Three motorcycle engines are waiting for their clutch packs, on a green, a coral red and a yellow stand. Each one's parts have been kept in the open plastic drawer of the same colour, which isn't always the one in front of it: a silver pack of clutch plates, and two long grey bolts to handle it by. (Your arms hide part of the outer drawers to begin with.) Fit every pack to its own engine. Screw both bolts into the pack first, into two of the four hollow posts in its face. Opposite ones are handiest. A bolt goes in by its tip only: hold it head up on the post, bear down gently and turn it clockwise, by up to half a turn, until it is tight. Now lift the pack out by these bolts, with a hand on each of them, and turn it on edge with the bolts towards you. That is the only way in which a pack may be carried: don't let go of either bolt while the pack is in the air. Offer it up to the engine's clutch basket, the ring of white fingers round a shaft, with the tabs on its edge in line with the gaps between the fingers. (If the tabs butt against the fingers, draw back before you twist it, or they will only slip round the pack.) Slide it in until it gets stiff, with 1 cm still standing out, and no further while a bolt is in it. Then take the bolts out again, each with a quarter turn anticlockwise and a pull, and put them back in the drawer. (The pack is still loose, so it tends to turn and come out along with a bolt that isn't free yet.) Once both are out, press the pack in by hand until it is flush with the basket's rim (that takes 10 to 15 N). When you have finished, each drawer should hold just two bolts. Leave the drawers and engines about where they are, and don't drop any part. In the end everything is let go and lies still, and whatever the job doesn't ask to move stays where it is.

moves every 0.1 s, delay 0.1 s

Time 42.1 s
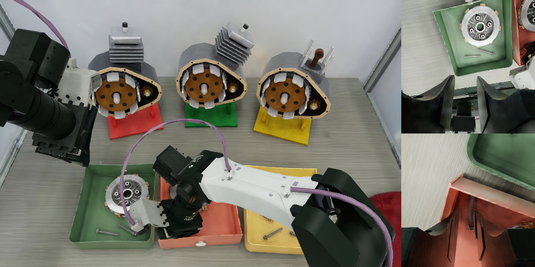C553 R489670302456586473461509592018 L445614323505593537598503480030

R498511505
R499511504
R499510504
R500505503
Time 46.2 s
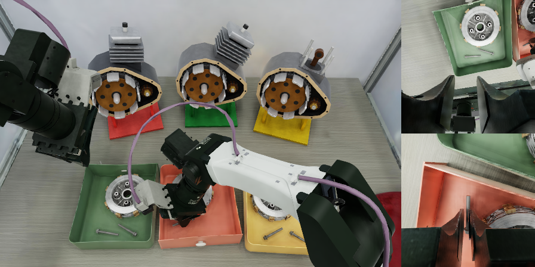C553 R490665309451583473467511594004 L445614323505593537598503480030

R496448502480521512496
R493445503480521514496
R492443504480522515496
R489440507481522516496
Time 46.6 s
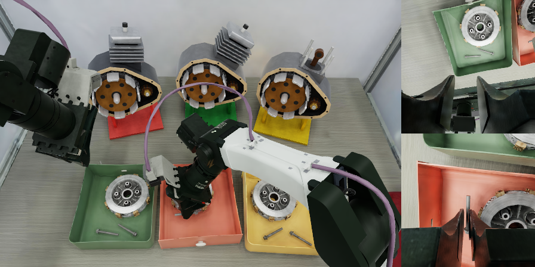C553 R492661313441575471486526596004 L445614323505593537598503480030

R488437509483522518496
R489435509484521518496
R490435508484521519496
R492438506484521518496
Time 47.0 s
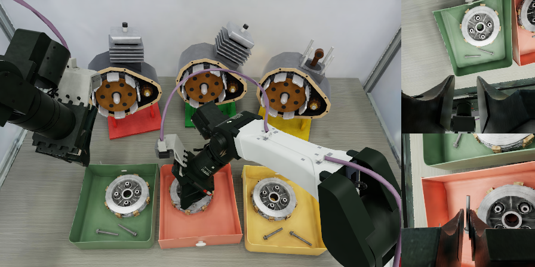C553 R491653318426563475506542591004 L445614323505593537598503480030

R493441506483521518496
R493443507484521518496
R493442509485521519496
R494442510486521519496 L510503500503496495500
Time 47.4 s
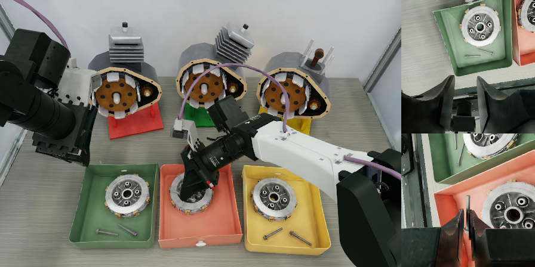C553 R492649321417553483519556581004 L445614323505593537598503480030

R494442511486520519496 L520505500507491490500
R495442512487520519496 L528508500510487485500
R496444512487520519496 L533504499513485482500
R497445512488520519496 L535499502515484480500
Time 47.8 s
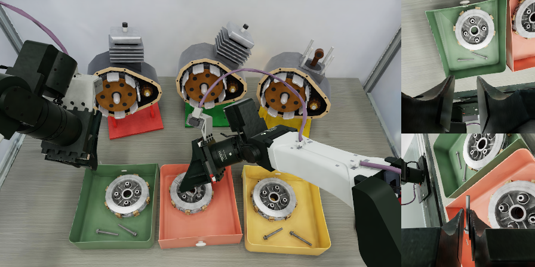C553 R493645324410542495529570565004 L449618322508591540599497487030

R498445513489520519496 L535499506516482479500
R498446514490520519496 L535500507515482479500
R500448515490521518496 L535501508515481479500
R501450516490522517496 L534500509516481479500
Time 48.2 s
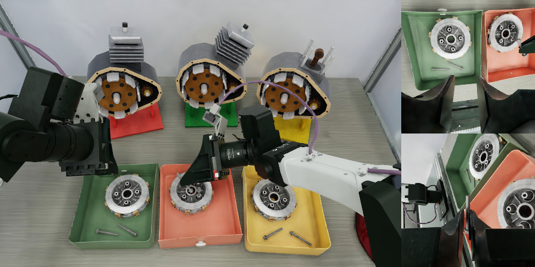C553 R494642327405531509532585543004 L459621321518583552598478501030

R502451517491523517496 L532499511516480480500
R503452517491524517497 L530497512517479480500
R504453518491524517497 L529496513517478480500
R504454517491524517497 L528496513517478479500
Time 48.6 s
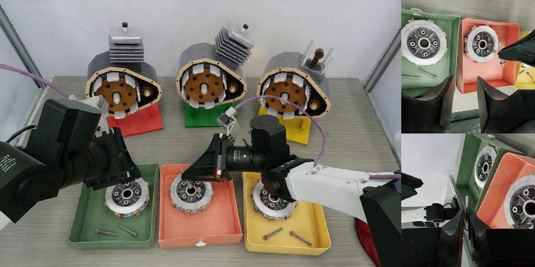C553 R495641329406526524531593522004 L469624320523574563591461512030

R504455517492524517497 L527495513517478479500
R506457516492525517497 L527494513517477479500
R506459515492525517496 L526493513518477479500
R508460515492525517496 L526492513518476478500
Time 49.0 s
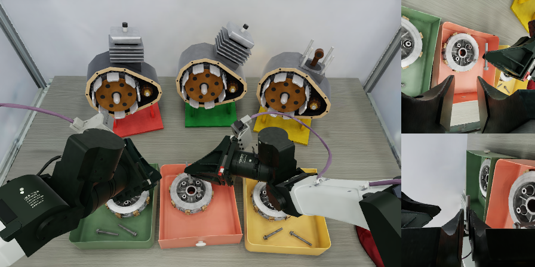C553 R498641332412523541526597501004 L479627320524563574581445521030

R507461515492524517496 L523492513518476478500
R506462513492524518496 L523492514518476478500
R506463512492524518496 L522495513517476478500
R508466511491525518496 L521497512516476478500
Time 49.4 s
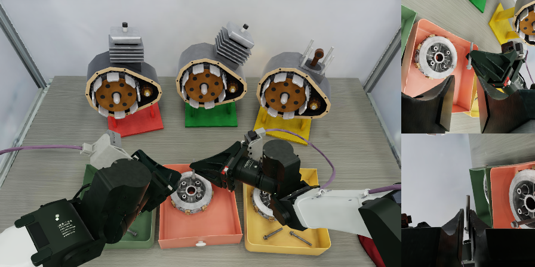C553 R501642334420524555518597484004 L487629320521551583568431525030

R509466512492525518496 L520495511516476478500
R506463511497519515496 L511491510513480482500
R503461510501513513496 L508491508512481484500
R500458508505508511496 L505492507511482485500
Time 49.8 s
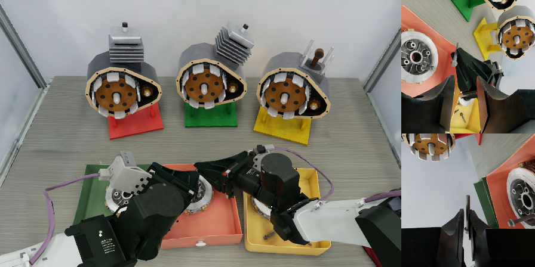C553 R504645335430526566506595469004 L495631321515539591551418527030

R499459505507505509496 L506496505511484487500
R498460503507503508496 L504499503508487490500
R497461501508502508496 L499497505507489492500
R497464501507501507496 L496496506506490494500
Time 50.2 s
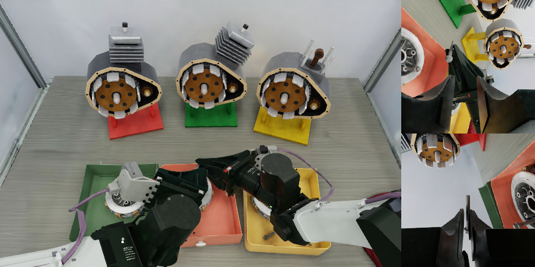C553 R504641337432523570500595469004 L500631323509531595537411526030

R497473501506500505496 L497498507506491495500
R499487501503500502496 L499501507505492496500
R499496502 L500501507505493496500
R499499502 L500499506504494497500
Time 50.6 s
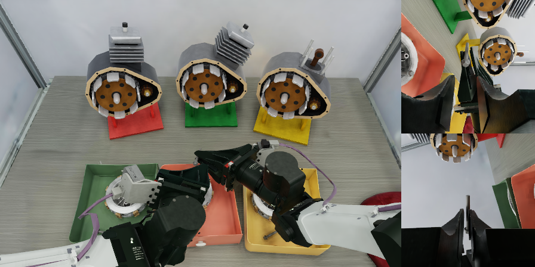C553 R504635337432517571496596474004 L500632325505528596532409525030

R499499501 L498497503503495497500
R499499501 L497495502503495498500
L496494501503496499500
L496495501502496499500
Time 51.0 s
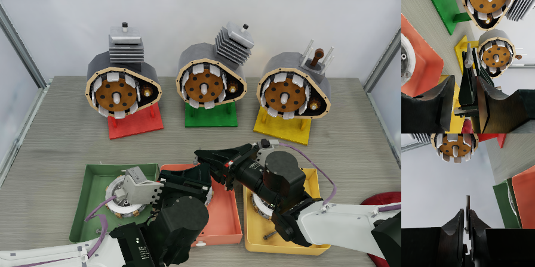C553 R504634337432516571496596474004 L501632326504526596530408524030

L496496500502497500500
R500502500 L496497500501497501500
R500502500 L497497500501497501500
R500502500 L498498499
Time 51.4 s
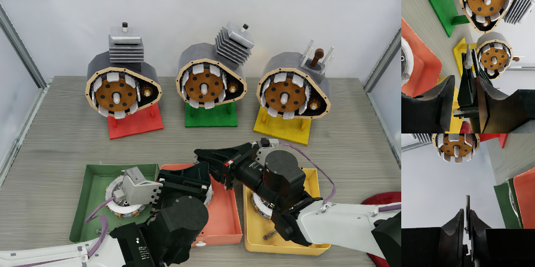C553 R504634337432516571496597474004 L500632326502525597529407524030

R500503500
R500503499
R500503499
R500502499
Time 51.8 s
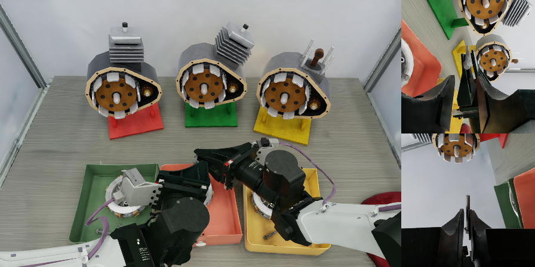C553 R504634337432516571496597474004 L500631326501524597529407523030

R500502499
hold
hold
hold
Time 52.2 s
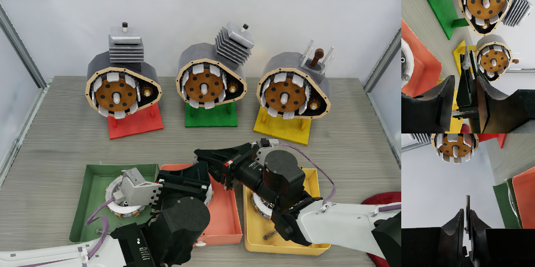C553 R504634337432517571496596474004 L500631326500525597529407524030

hold
hold
L500500504500500495500
L498501507499499492500
L497502510499499488500
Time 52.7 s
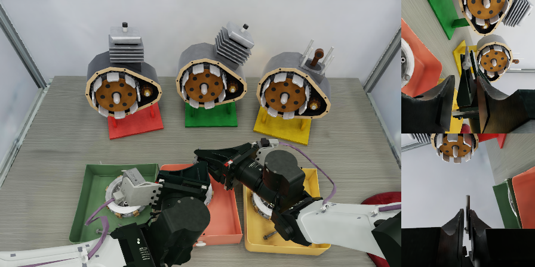C553 R504634337432517571496596474004 L500631326500525597528407524030

L497503512499499486500
L496504514499499485500
L496506513498499485500
L498507510498500488500
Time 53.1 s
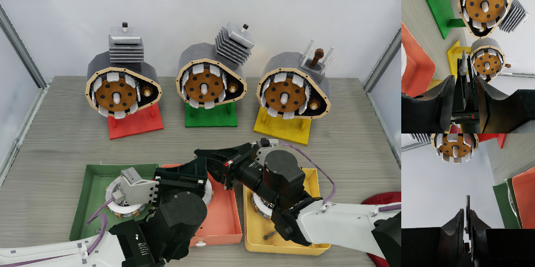C553 R504634337432517571496596474004 L499631329501526597515404525030

L497508509498500489500
L497509509498499489500
L497508509498499490500
L497508507499500493500
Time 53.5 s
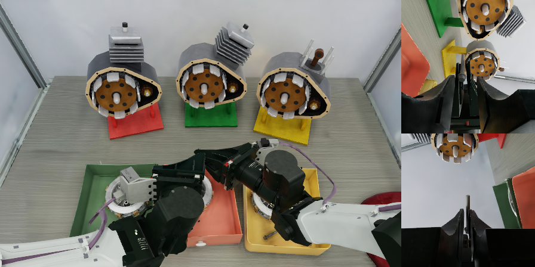C553 R504634337432517571496596474004 L499631331502527596506404527030

L498506505499501495500
L498505503500501497500
L497506503
L497506503
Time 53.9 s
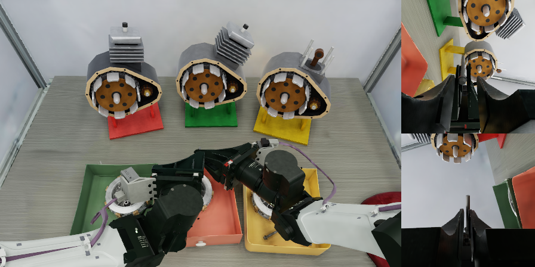C553 R504634337432517571496596474004 L499631331503527596503404527030

L496507502
L497507502
L498506501
L500503500
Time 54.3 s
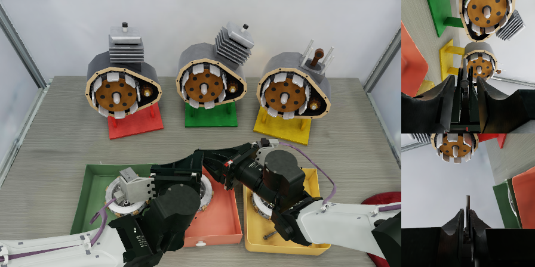C553 R504634337432517571496596474004 L498633332504527596502404527030

hold
hold
hold
L499500500500500500469
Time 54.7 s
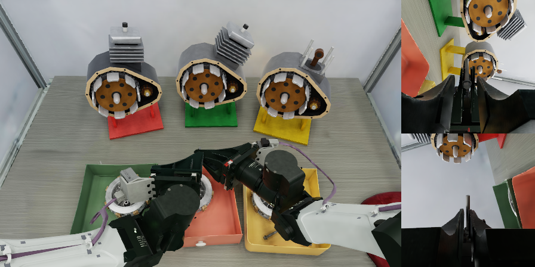C553 R504634337432517571496596474004 L498633332504527596502404527030

L499500500500500500469
L499500500500500500480
L499501500499500501482
L499500500499500501482
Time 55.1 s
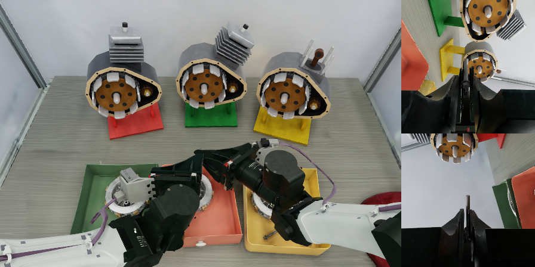C553 R504635337432517571497596474004 L498633332504527596502404527019

L499500500499500501482
hold
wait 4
L499500500500500501514
L500499500500500501513
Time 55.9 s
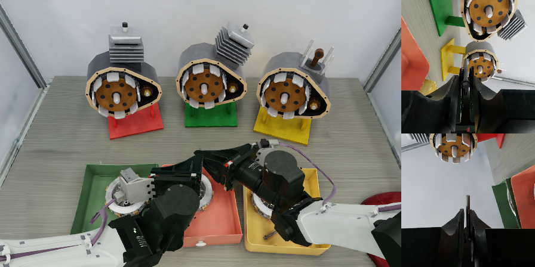C553 R503635337432517571497596473004 L498633332505528596502404528019

L500500500500499500512
R501499501 L501497500
R500499501 L502494501
L503493501502500497500
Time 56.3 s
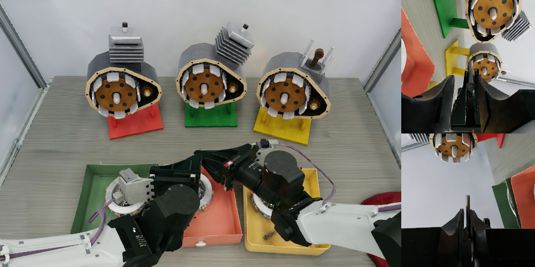C553 R503635337432517571497596473004 L498635332504530595504405530031

R501499501 L503493501502500498500
R500499501 L503493501502500498500
L503494501502500498500
L503493496
L503494492
L502496492
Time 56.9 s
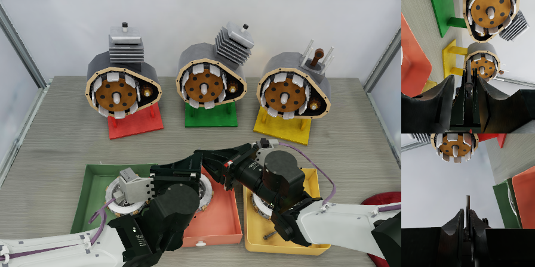C553 R503634337432517571496596474004 L498634332504529596503404529031

L501495489
L499496489
L498498489
L497501488
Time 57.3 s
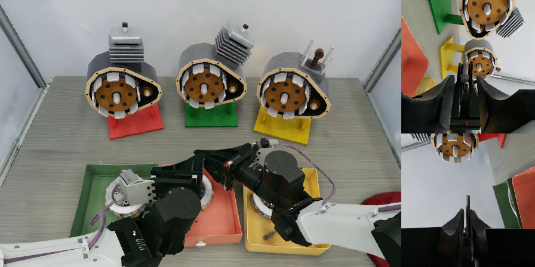C553 R503634337432517571496596474004 L499631330505527596501404527031

L496504488
L496505488
L495506490
L495508492498499503500
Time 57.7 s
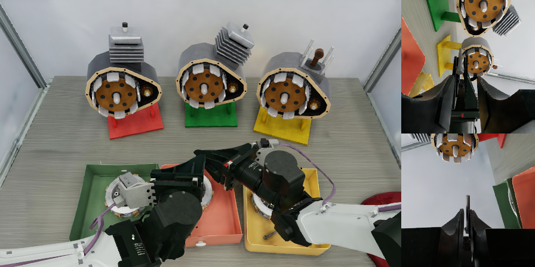C553 R503634337432517571496596474004 L499629328505526596500404526031

L495509494498499503500
L495510494498499503500
L495509494498500503500
L495509494498500503500
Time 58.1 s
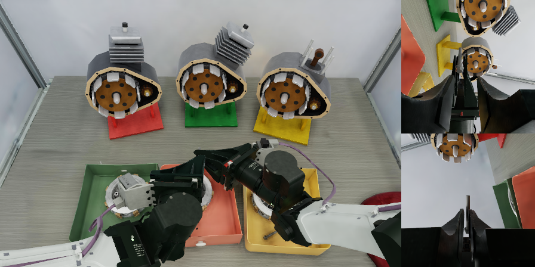C553 R503634337432517571496597474004 L499629327505527596500404527031

L496509495499500503500
L496508496
L498506498
L499503500
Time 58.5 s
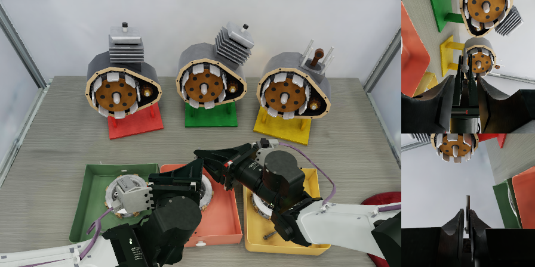C553 R503634337432517571496597474004 L498631326505528596502404527031

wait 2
L499502505
L498502509499499500500
L498502510
L499503511
L500503513
L502503513
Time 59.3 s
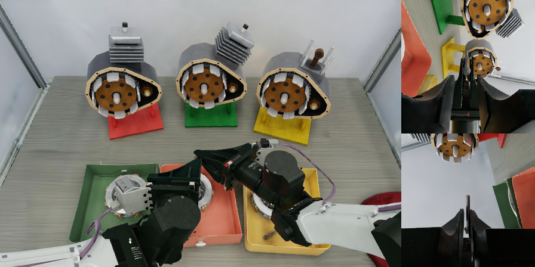C553 R503634337432517571496597474004 L497632327503528596502404528031

L504502514
L505499515
L506497515501503498500
L507495512501503498500
